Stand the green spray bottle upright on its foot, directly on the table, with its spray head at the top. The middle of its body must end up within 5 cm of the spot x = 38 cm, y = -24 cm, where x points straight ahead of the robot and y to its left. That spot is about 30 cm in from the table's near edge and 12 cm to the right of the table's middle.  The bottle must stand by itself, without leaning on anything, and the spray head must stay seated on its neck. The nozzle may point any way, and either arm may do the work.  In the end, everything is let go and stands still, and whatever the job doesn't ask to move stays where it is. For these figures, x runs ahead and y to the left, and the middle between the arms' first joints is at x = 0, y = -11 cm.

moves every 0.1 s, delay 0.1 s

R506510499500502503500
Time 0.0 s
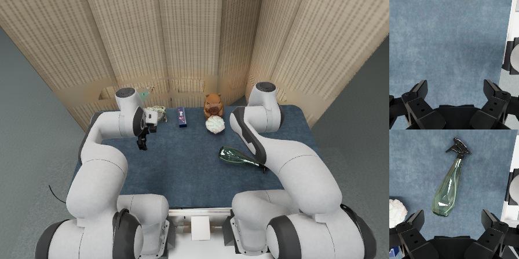C556 R562714381502600499507499400085e566629263 L437716377502600497502497400085e441628261

R512521498501503505500
R519531497501504508500
R519533497502504508500
R516528498501503508500
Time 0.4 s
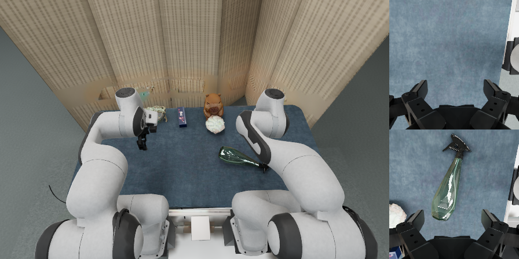C556 R568724379492600500501500400085e567629264 L437716377502600497502497400085e441628261

R516528498501504507500
R516529498501504508500
R517529499502504508500
R516530498502504508500
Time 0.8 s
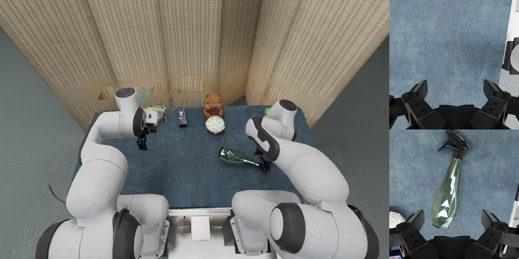C556 R575735378481598502495501400085e569627268 L437716377502600497502497400085e441628261

R515530499501504508500
R515529499501504508500
R515530499501505510500
R513531500502506511500
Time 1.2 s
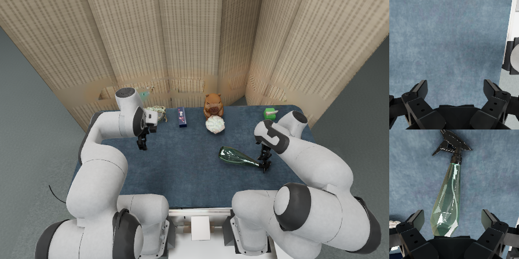C556 R581747377470595505488502401085e573624277 L437716377502600497502497400085e441628261

R511530499502505510500
R509528501502504509500
R504522502501504509500
R505519503501504508500
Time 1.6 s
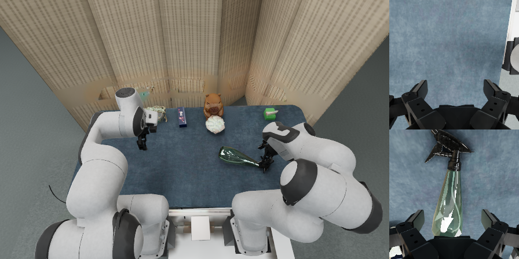C556 R584758376457590510480501402085e577623288 L437716377502600497502497400085e441628261

R504516502501503506500
R500512502502503505500
R499510502501503505500
R499509502501503505500
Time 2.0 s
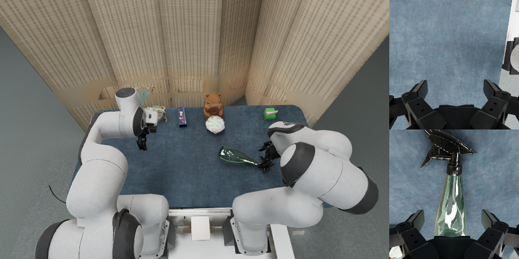C556 R584763377451586514475501403085e579622298 L437716377502600497502497400085e441628261

R499508502501502504500
R499508502501502504500
R498507501500502504500
R499507502500502504500
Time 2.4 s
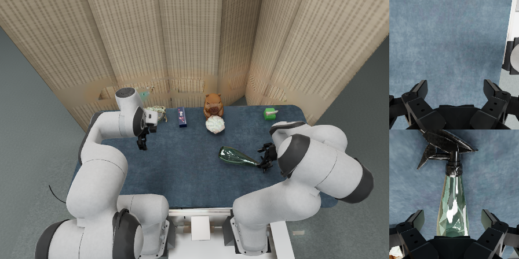C556 R583766377446583516472500404085e578622304 L437716377502600497502497400085e441628261

R500504502
hold
hold
hold
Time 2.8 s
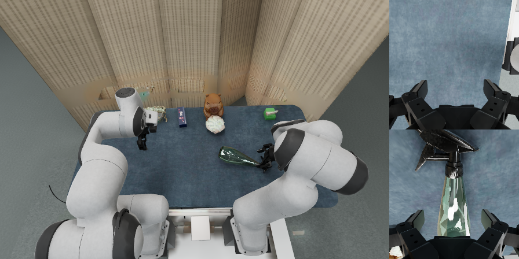C556 R583767378445582517471500404085e577623311 L437716377502600497502497400085e441628261

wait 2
R492512502
R485523503
R482531504
R490519505
R493511506
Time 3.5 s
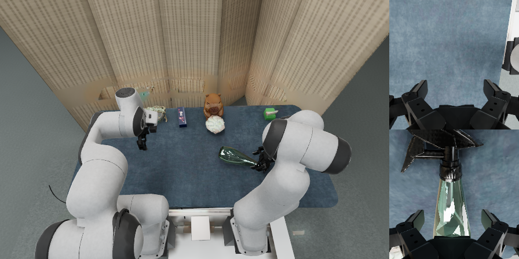C556 R577777379445582515472499404085e572625322 L437716377502600497502497400085e441628261

R494510503
R491515501
R492514502
R494508504
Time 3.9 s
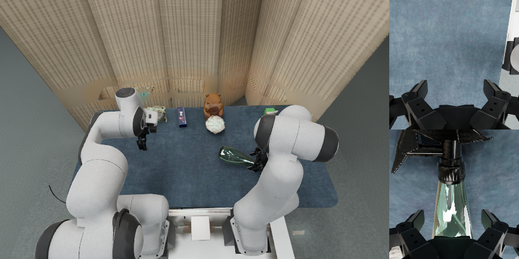C556 R575781380445582516471499404085e568627328 L437716377502600497502497400085e441628261

R496507501
R496507500
R496508501
R496507502
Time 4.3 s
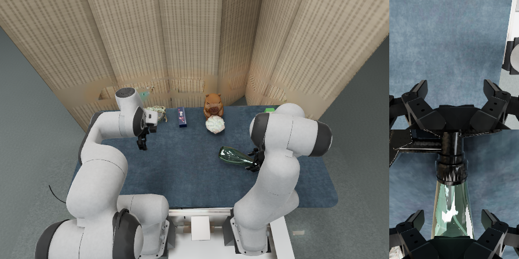C556 R573783380445582516471500404085e566628332 L437716377502600497502497400085e441628261

R497507501
R498504500500500500460
R500502500500500500460
R500501500500500500460
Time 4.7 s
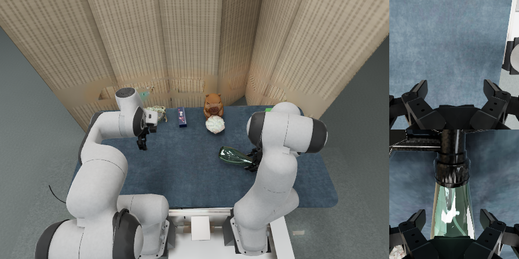C556 R572784381445582516471500404071e565629334 L437716377502600497502497400085e441628261

R500501500500500500460
R500501500500500500460
R500501499500500500460
R500501499500500500460
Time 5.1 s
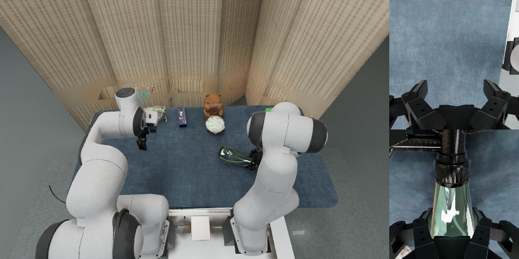C556 R572784381445582517471500404055e565629334 L437716377502600497502497400085e441628261

R500501499500500500460
hold
hold
hold
hold
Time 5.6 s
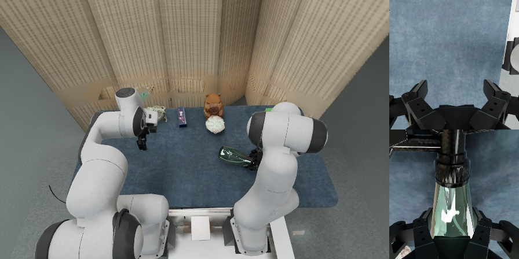C556 R572784381444581517471500404055e566629333 L437716377502600497502497400085e441628261

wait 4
R495493501498501497490
R489484503496501494490
R481475505493502488490
R477472507491504485490
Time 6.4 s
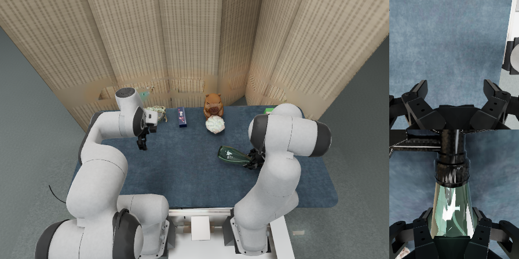C556 R568780382452587513469497405055e567626326 L437716377502600497502497400085e441628261

R478473506490504483490
R478473505489504483490
R480470507489505482490e508495461
R477466508489506480490e502496464
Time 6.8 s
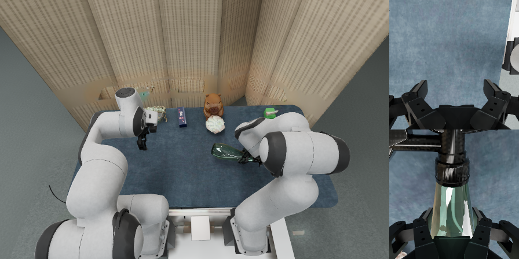C556 R561772383470595503464491407055e569622311 L437716377502600497502497400085e441628261

R475463508488506478490e495497469
R474461508487506475490e490498478
R477461509487507474490e487499489
R480463509487507474490
